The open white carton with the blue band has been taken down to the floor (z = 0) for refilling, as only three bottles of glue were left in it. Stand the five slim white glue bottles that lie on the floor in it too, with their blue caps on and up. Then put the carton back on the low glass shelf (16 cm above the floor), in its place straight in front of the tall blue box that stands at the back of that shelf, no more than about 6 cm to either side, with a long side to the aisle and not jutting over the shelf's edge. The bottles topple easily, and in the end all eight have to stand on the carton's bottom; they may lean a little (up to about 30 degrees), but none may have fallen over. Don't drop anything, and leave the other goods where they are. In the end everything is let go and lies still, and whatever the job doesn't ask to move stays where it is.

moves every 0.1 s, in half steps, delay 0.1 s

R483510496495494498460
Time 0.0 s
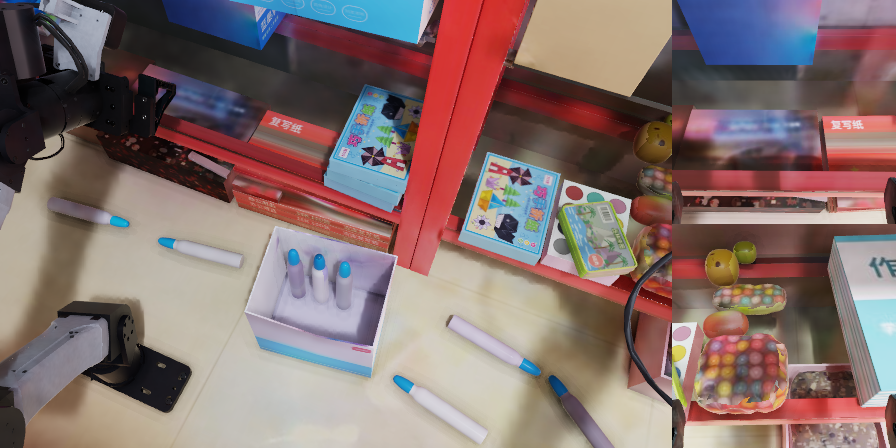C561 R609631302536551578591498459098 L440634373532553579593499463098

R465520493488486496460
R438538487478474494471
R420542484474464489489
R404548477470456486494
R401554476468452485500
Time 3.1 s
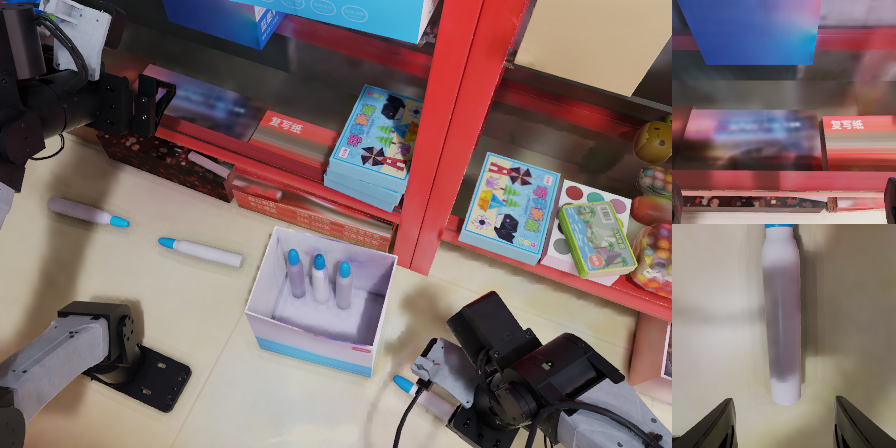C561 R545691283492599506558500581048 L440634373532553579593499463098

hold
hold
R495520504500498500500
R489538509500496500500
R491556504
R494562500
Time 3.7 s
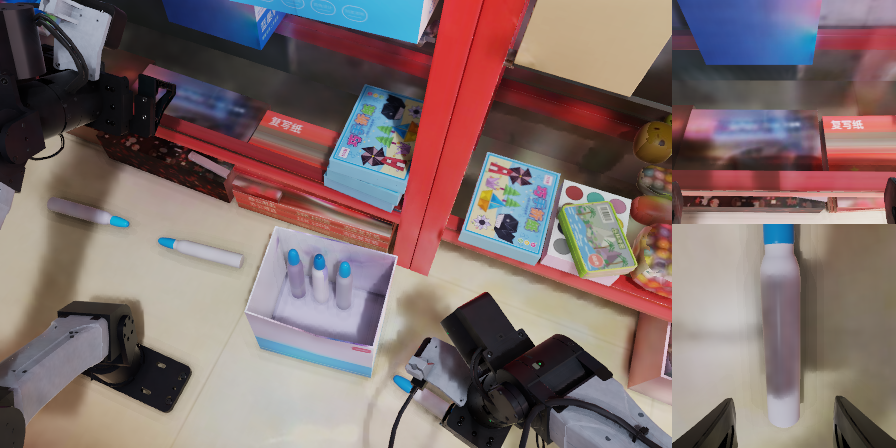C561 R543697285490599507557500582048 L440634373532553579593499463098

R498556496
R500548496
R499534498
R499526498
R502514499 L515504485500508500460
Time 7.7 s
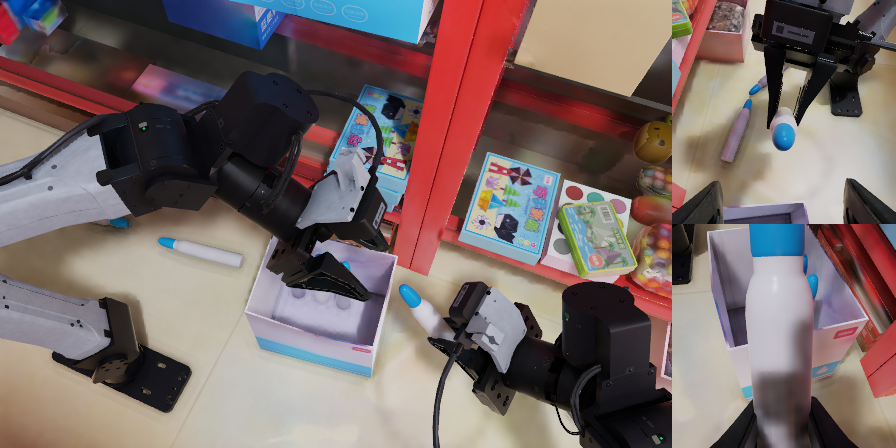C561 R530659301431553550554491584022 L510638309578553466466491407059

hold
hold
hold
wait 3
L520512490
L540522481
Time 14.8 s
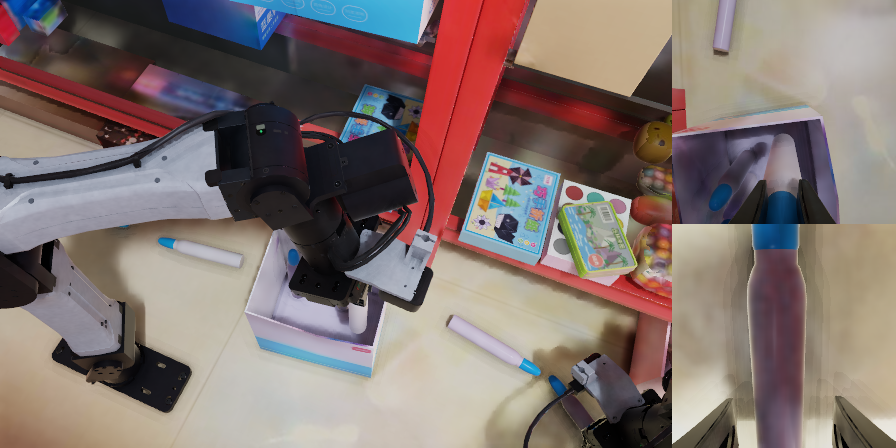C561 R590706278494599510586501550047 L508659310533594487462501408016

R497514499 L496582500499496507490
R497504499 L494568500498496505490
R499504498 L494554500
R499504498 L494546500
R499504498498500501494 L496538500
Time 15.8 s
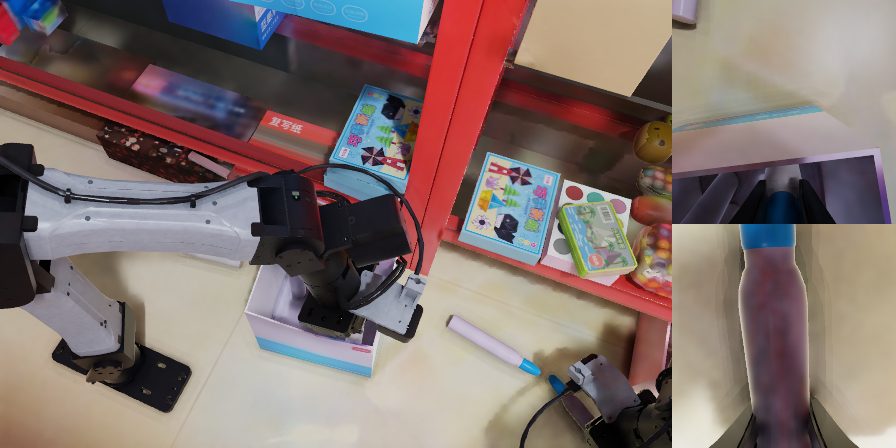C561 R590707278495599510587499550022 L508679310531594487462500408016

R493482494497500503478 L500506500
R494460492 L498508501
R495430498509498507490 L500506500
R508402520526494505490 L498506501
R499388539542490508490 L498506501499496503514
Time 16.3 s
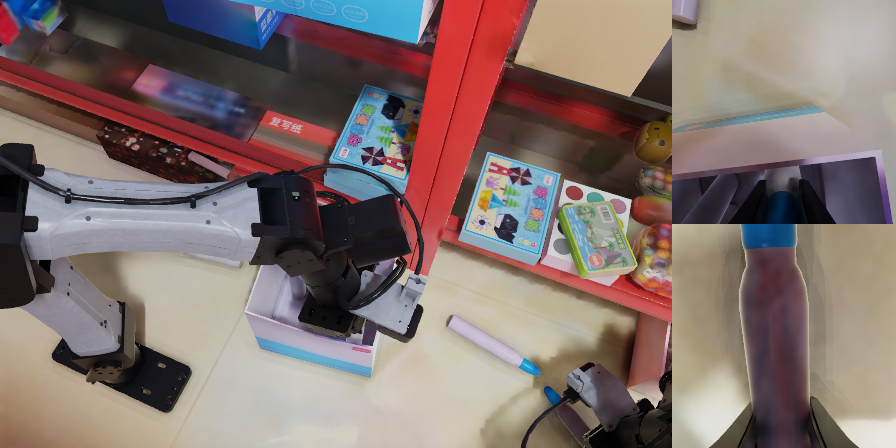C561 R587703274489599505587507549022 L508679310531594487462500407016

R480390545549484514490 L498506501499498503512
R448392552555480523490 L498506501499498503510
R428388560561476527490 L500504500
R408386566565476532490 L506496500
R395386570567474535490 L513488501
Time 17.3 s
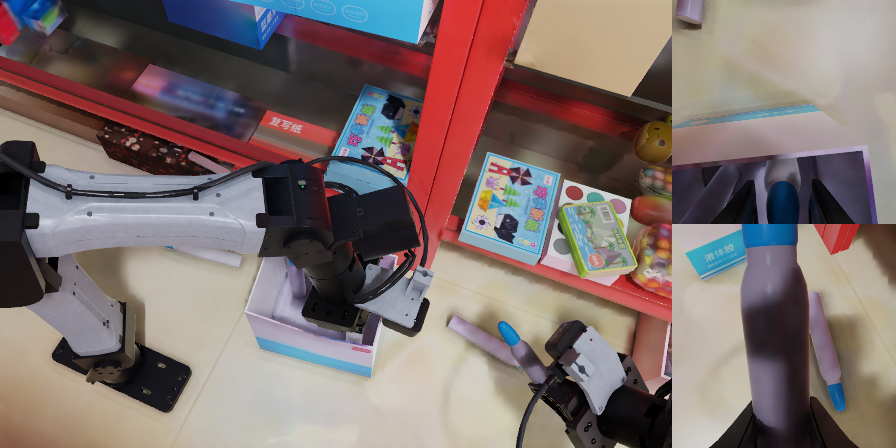C561 R559669291451570552569495572022 L508674310528595487464498407027

R427422517526486537490 L517406499490482487531
R446442505516490532490 L521396493479464481515
R459458500511492526490 L524384486469450476500
R475470497505494517490 L531364476460438471500
R482476494503496512490 L534348473455430469500
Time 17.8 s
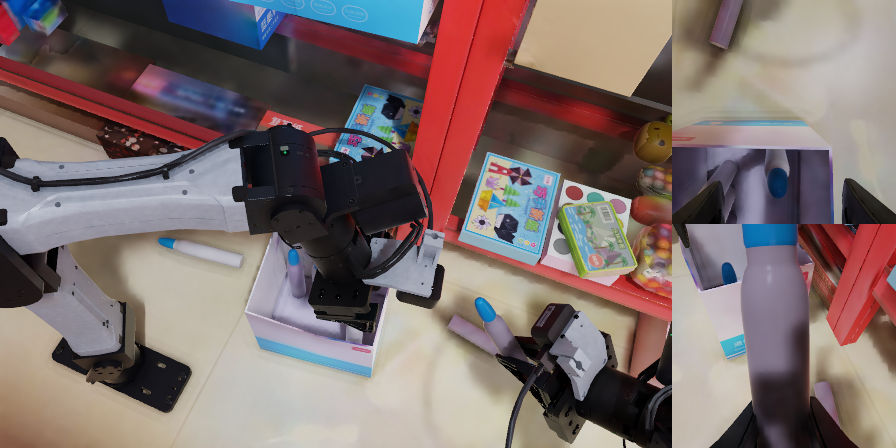C561 R548659295436551558564494577022 L512659309537592485481492402058

R490480496503498507490 L535350470453428470500
R492482497504498505490 L533362465451430471500
R495482498506498504490 L530388468453436476500
R495482498506498504490 L531402476458440476500
R495482498507498501490 L531428485464446480500
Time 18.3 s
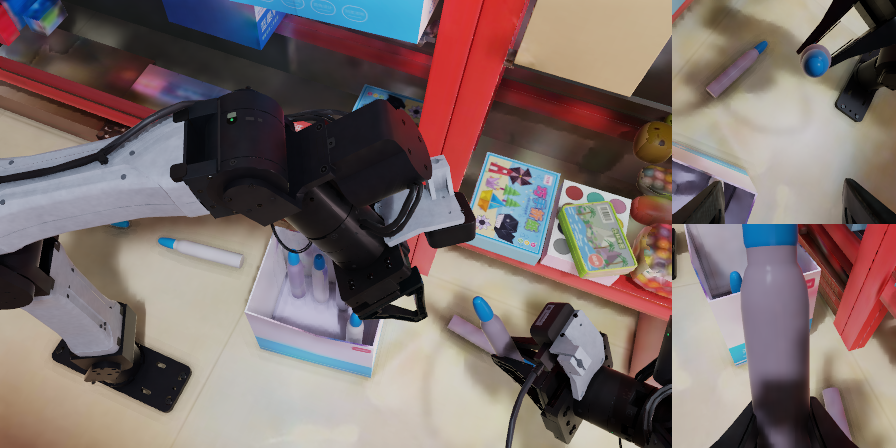C561 R547658295434549557564497577022 L521635302560578483522464409058

R497486499505498502490 L531448491469450483500
R500490500 L529472497476456488500
R501492502 L528492499479462491500
R501494502 L523508503486474497500
R501494502 L515520505492484501500
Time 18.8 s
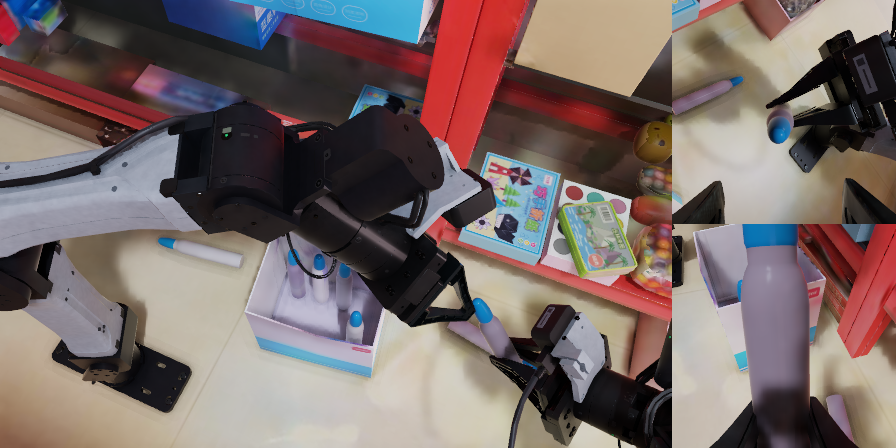C561 R546657294433548556563497578022 L529631300570570488539448424058

R503494503 L510512504498492501500
R503494503 L505510502
R501494502 L503504503
R501496502 L503504503
L503504503
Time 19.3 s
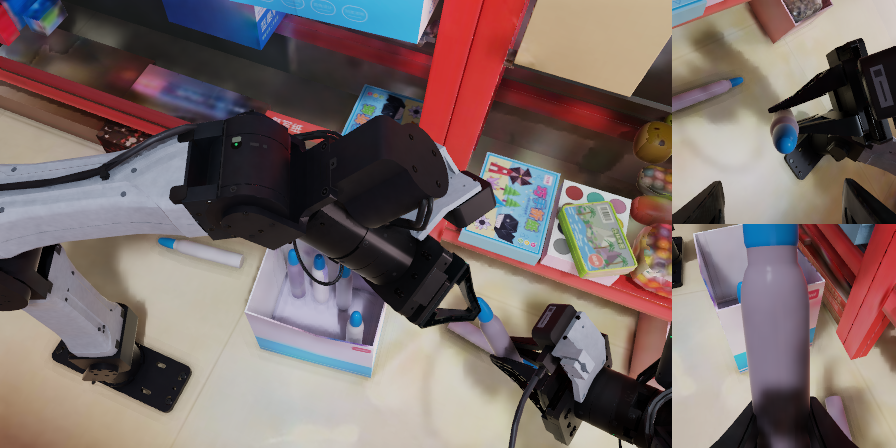C561 R546656295433547557563496578022 L530632300571570489541446426058

L503504503
hold
hold
hold
hold
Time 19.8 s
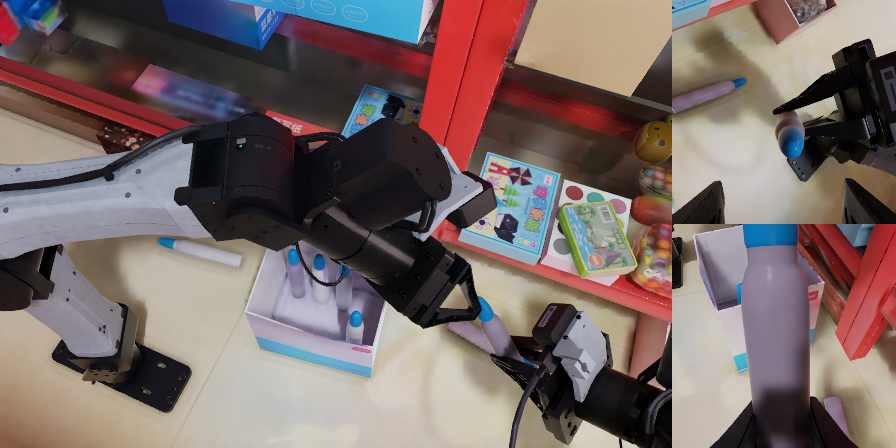C561 R546656295433547557563496578022 L530633300570571490542447426058

hold
L517512493
L533526486
L544544486
L542556491500498506500
L533550495500496506500
L523538497
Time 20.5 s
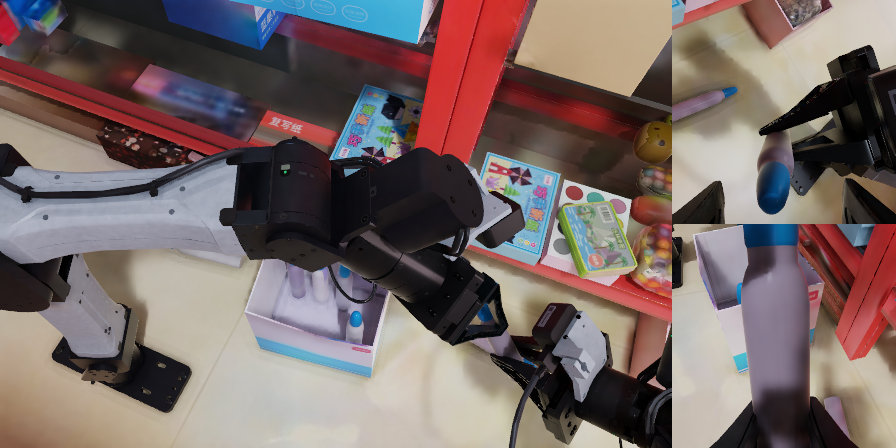C561 R546656295433547557563496578022 L539640298571570490541448425058

L511520500
L503510503
L501506502
L501506502
L501506502
L498506501
L498506501498500501492
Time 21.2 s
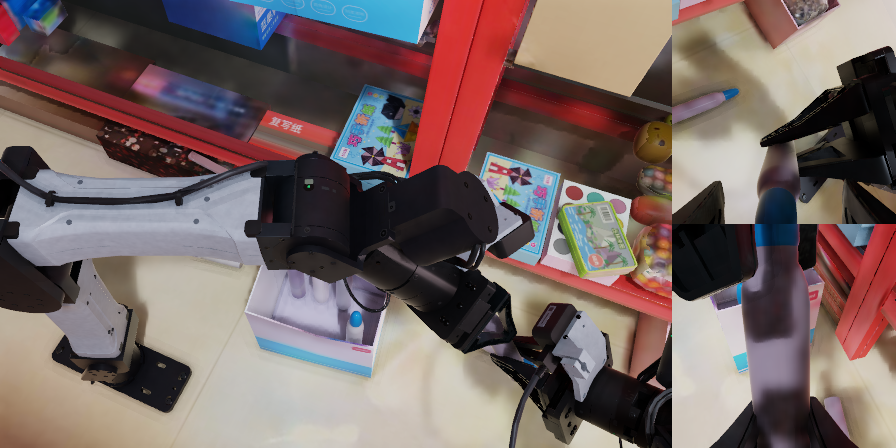C561 R546656295433547557563496578022 L540642298570570491542448425058

L498504501498500501492
L498500501498500501460
L500498500498500501460
L500498500498500501469
L500498500500500500481
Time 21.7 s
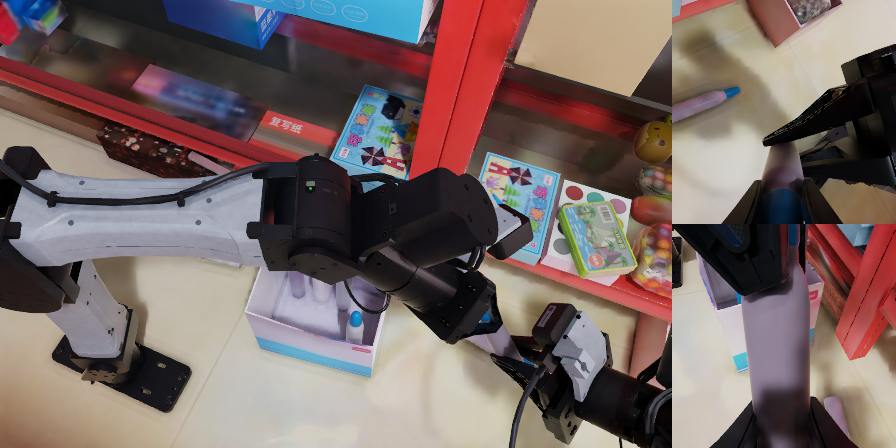C561 R546656295433547557563496578022 L540642298570571491543448426020

L500498500500500500481
L500498500500500500481
R500500500500500500527
R500500500500500500527
R510494492500500500521
R517490484 L500494500
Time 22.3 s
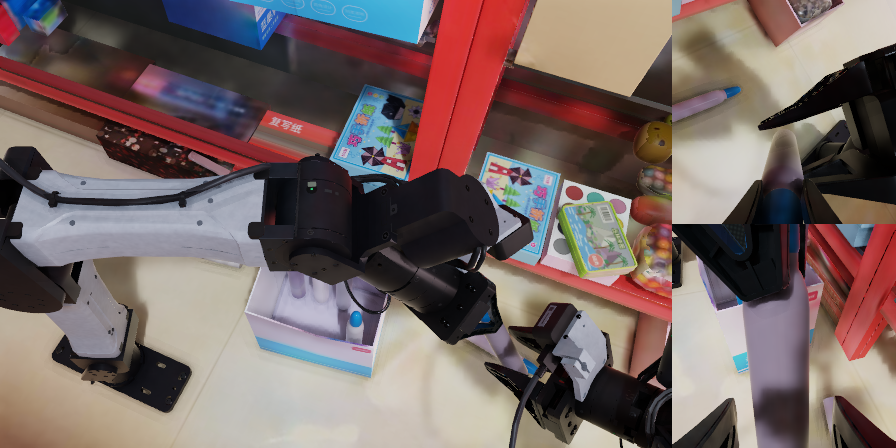C561 R547656294433548557563496578048 L540643298570571491543448426019

R526482479500500496500 L500494500
R529474475503498492500 L501494502
R528478478503498481500 L482488510500496500490
R525486483504498472500 L466482516502494504490
R522508491497498467500 L432468528505486507490
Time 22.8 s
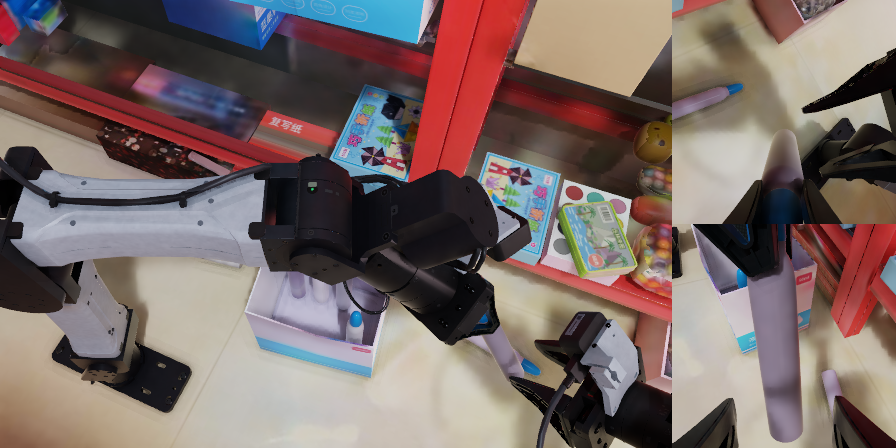C561 R552652289438554557565495576048 L538645298566574491545450426019

R524528496492500464500 L407446543509480505490
R521554509483502464500 L387426557512474502490
R517568521479502461500 L380424567513470501490
R515590537476506458500 L380430571514468503490
R516612543470512458500 L382434571517466504490
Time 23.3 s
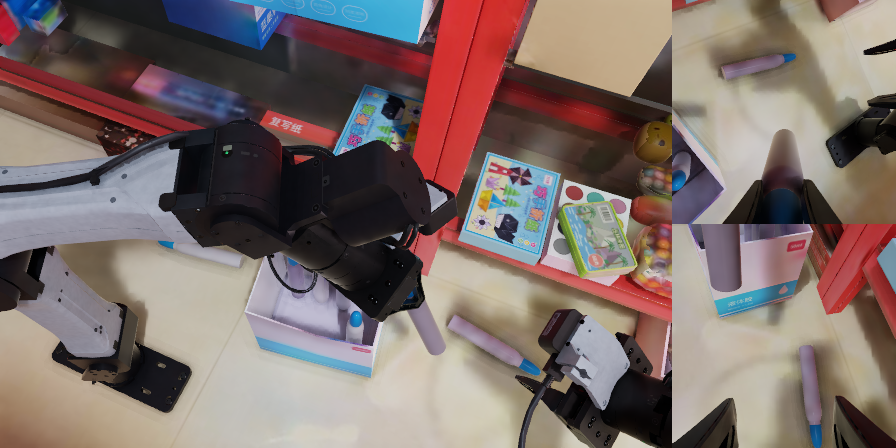C561 R554656292449567554559481579048 L518639304558582501558460429019

R516634543466516455500 L388440568516466502490
R517640545467518453500 L392448564516468502490
R517630536469520452500 L405462559517468504490
R519618529474520452500 L416474552515470505490
R520600518479520459500 L436494544515472505490
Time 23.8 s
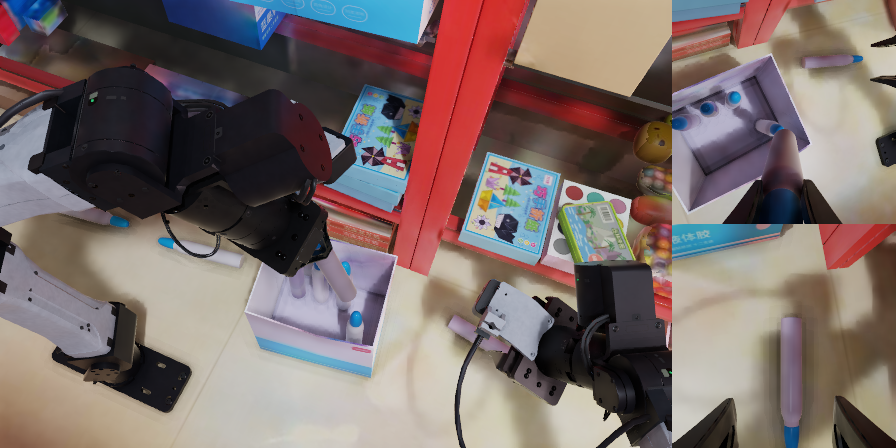C561 R553676305471586542553477582048 L495632314547586517574472439019

R522584511485518465500 L449508539513474505490
R520568502490514476500 L464532528512476508490
R517558495491512484500 L472552522510478513490
R514542488492508490500 L484550518508484510490
R510532483491506495500 L492538512505490502490
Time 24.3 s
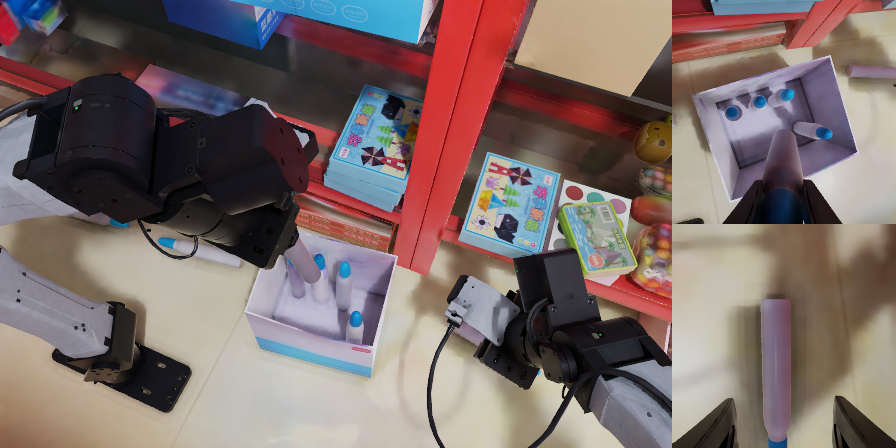C561 R554688310488591539553473580048 L488637319538588528583481448019

R508526482494506496500 L492518508506496498490
R506526482494504496500 L490506506506498498490
R506526482492504497500 L492500506506498498490
R506524482493504499500 L493500505
R505520485495504498500 L493500505
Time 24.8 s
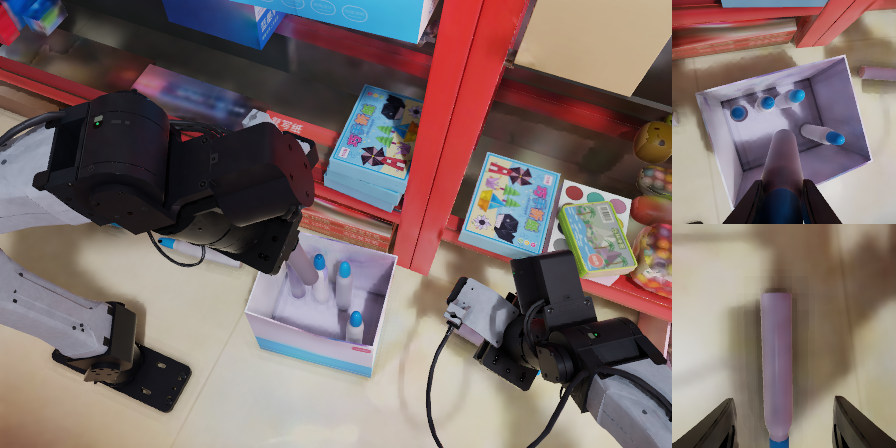C561 R555690309490592537553473580048 L487641320536589529585482450019

R502512490 L493500505
R501504497 L495500504
hold
hold
hold
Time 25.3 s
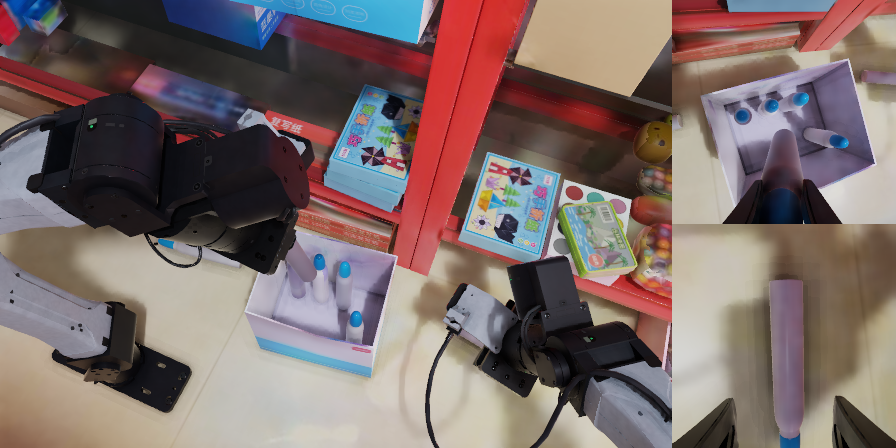C561 R555691307491593536554474580048 L487641321536588531585483450019

hold
hold
R496516512500498500500 L506514500499500509490
R492532523500496500500 L513528499499500518490
R491554525 L524554501497500529490
R491564519496496500500 L531574502496498536490
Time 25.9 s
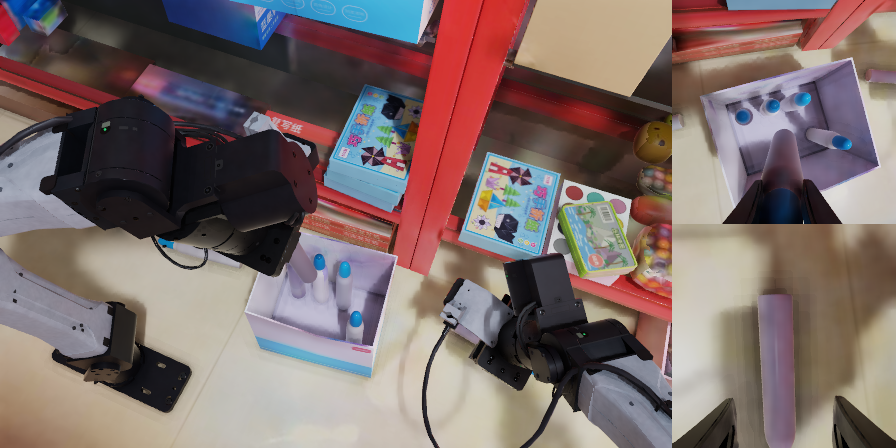C561 R554694311490592538554472579048 L488643321533589531586486450019

R493560514496496500500 L527588502496498532490
R493552509495496498500 L518598501497498525490
R494540507496496500500 L507598501498500516490
R495532504496496500500 L500596500498500510490
R497520499 L496586500499500507490
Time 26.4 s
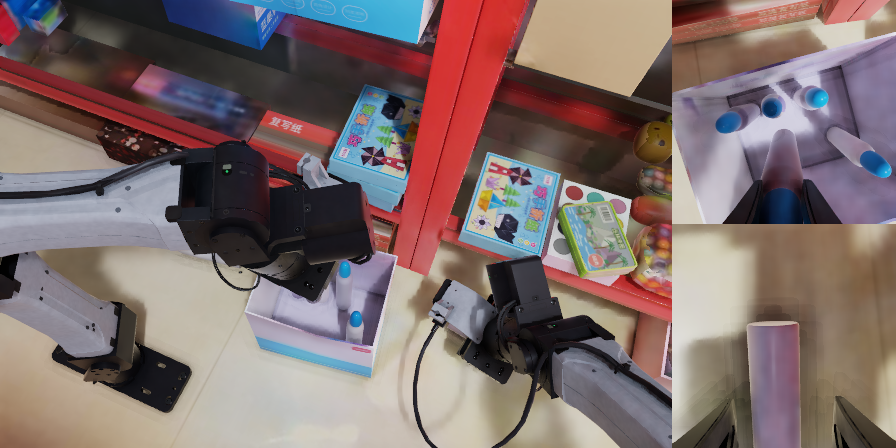C561 R553704315490592538554473580048 L493662321518593530587499451019

R499512498 L494574500498500505490
R500512494496496500500 L494560500
R500512494496496500500 L494552500
R500512494496496500494 L494542500
R500512494496496500494 L494534500
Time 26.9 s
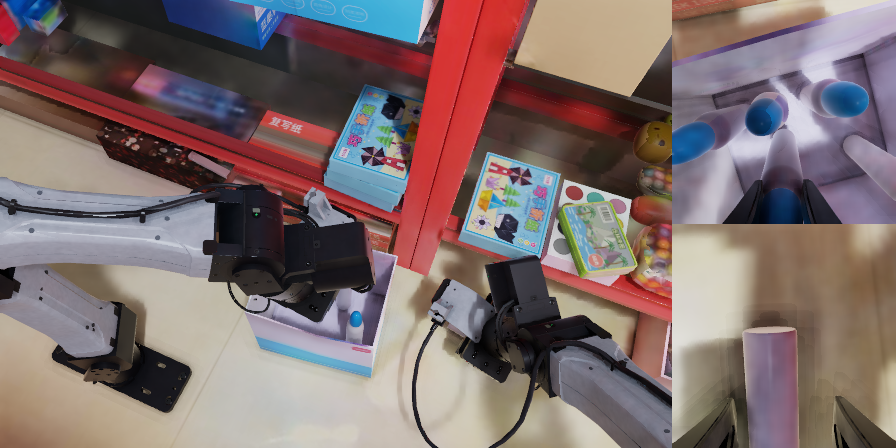C561 R553705315490592538554473580045 L492678321516594530587501451019

R500512494496498500460 L498526501
R500510496495498498460 L501520502
R503506497497498499479 L501512502
R503504497497498499479 L498508501
R503484492497498499479 L498508501
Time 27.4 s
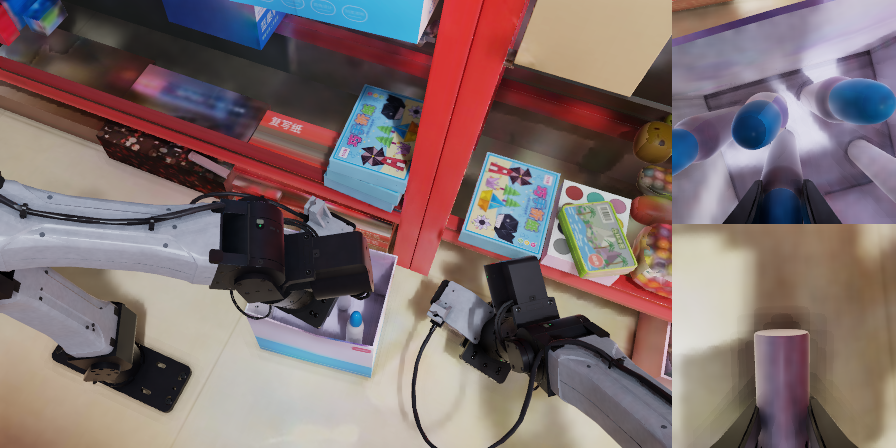C561 R553706315489592537554474580022 L493681321517594530587500451019

R504462488 L498508501
R500440485501512502490 L496508502
R497422493511524506490 L496508502
R487408501516544513490 L497508499497500503514
R480402500514560518490 L497508499497500503509
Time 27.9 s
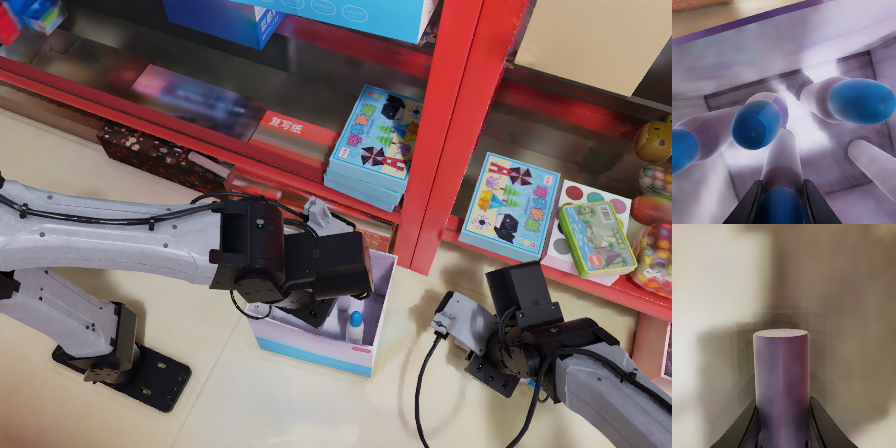C561 R553701307492595531558479579022 L493681321517594530587500451020

R472404494506574526490 L497508499499500503506
R469404493501586530490
R464406491497594534490 L507494501
R459410491494598537490 L514486503
R455412491488602540490 L517466504
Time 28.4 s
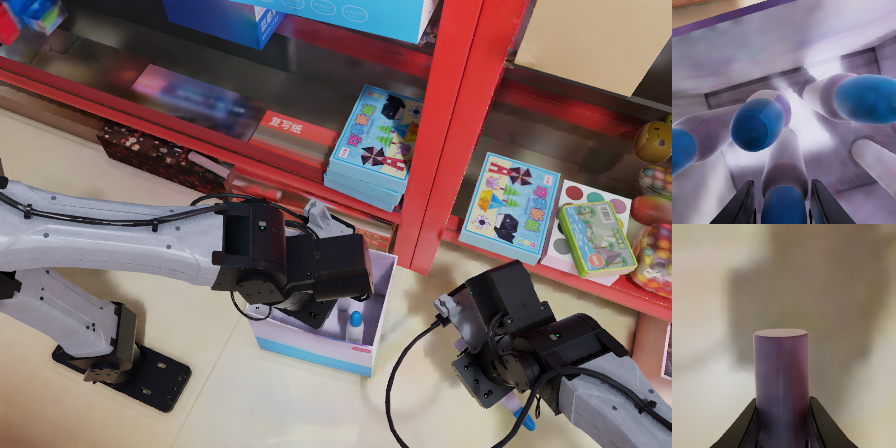C561 R548690299496597522588493546022 L492683321515594530587502451027

R450412488485604541490 L521446504
R445416488479604543490 L519426503
R443424487475604545490 L514420503
R442428490471602545490 L512420504503510492531
R442426491468600543490 L512422504507518491531
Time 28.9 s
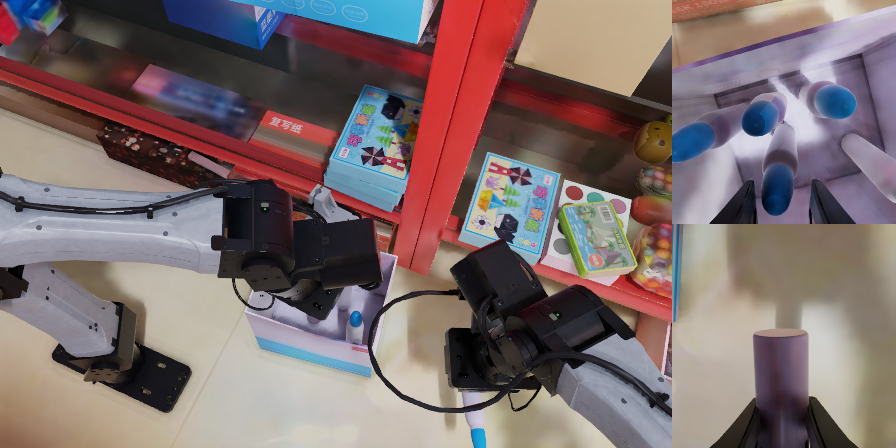C561 R542681294489599510599512493022 L494673321515594530587502450035

R444426500464596543490 L509424496515534489515
R448424504462594544490 L510416492522546485500
R453424513459592543490 L509404479531562481500
R458424519459592541490 L508394466537572478500
R462428524462584539490 L511390454540578477500
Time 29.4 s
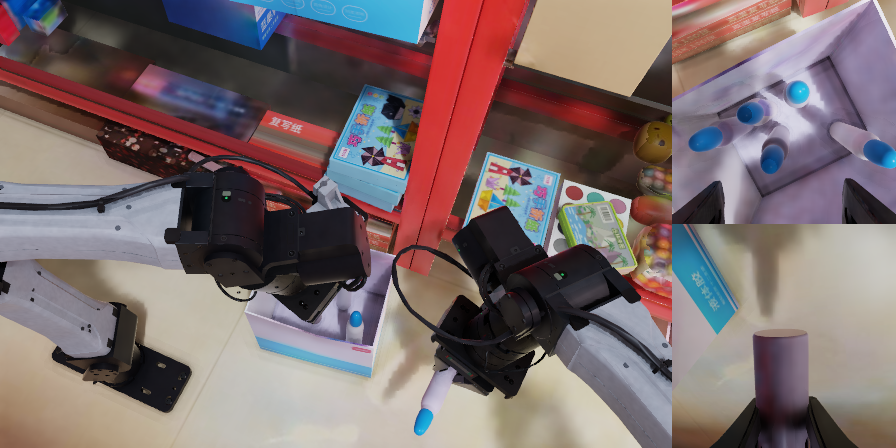C561 R533672293471595495575520437022 L494663318527591532572503431058

R466430523463576537490 L513388447543582478500
R472434520468566533490 L512388441545582477500
R475438519473556529490 L513388438547582476500
R481446517479544524490 L513394438547582476500
R485450515486534519490 L513398438547582476500
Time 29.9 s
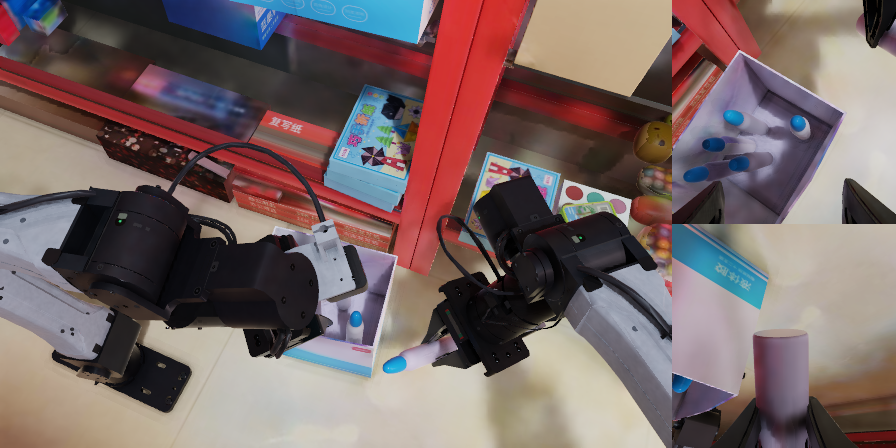C561 R529665297451587489537509408022 L496646304558577526521517404058

R489458511493522514490 L515412446545578477500
R493462509498516510490 L516424450544576480500
R495464509501510508490 L519446462542568482500
R498466510505508507490 L521468467540566488500
R498466510505508507490 L521494476534556493500
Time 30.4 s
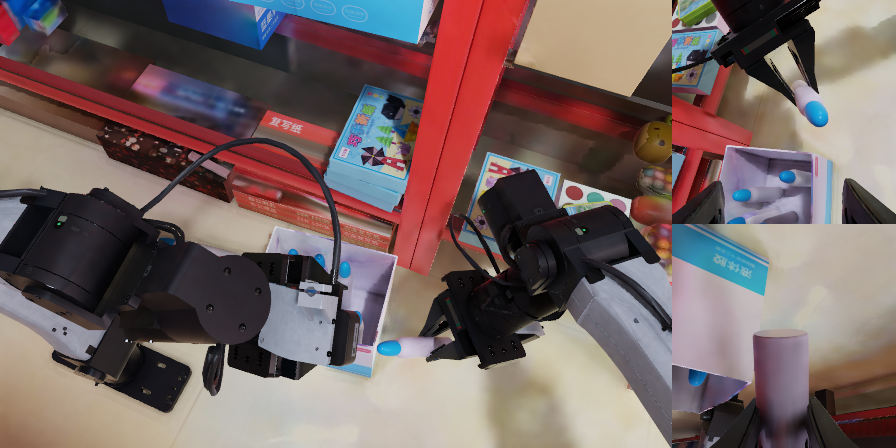C561 R527664297448585488530505405022 L502635295577562513483541410058

R498466510505506507490 L520512485529548497500
R498472505504506505490 L518516492519532499500
R499482503504502505490 L515512494511520500500
R500490500 L508502494504512500500
R500490500 L503500497502506499500
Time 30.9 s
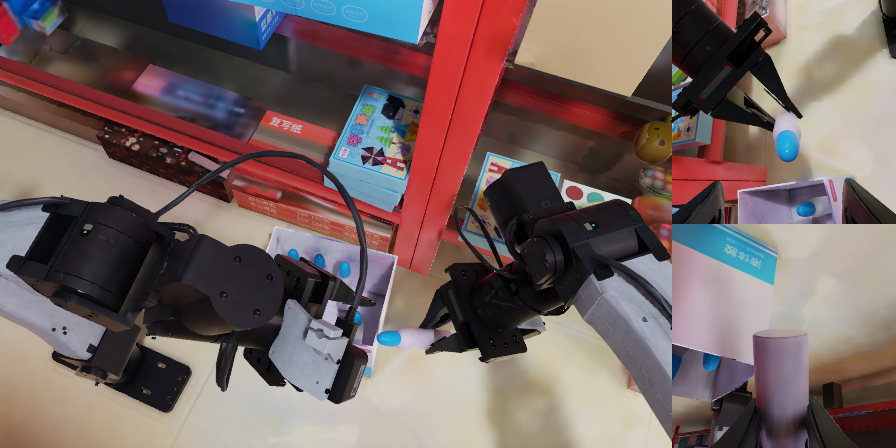C561 R527661298446584490527506404022 L506638294579560506467551420058

R499492498 L501498497
R499494498 L499496498
L499494498
L499492498
L499494498
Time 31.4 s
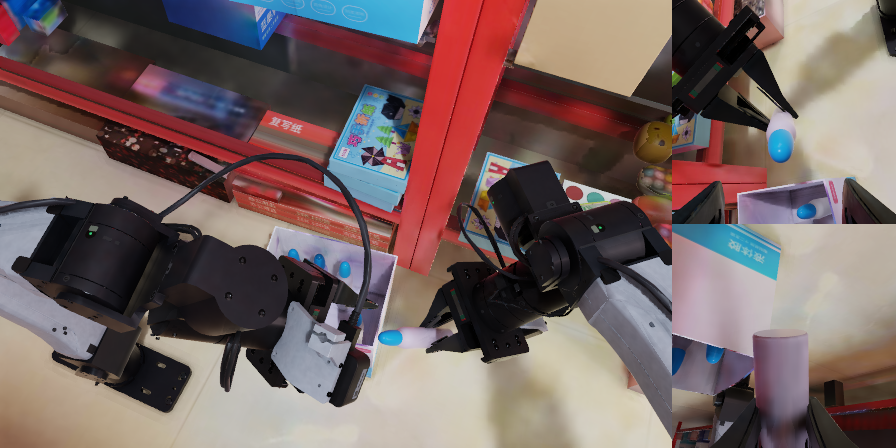C561 R527659298445583492527508404022 L507638294579561505466551421058

L499494498
L500494500
L498494501
L498494501
L498494501
L498494501
L500494500
L500496500
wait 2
L517512504
L534526508500500500500
L545544505
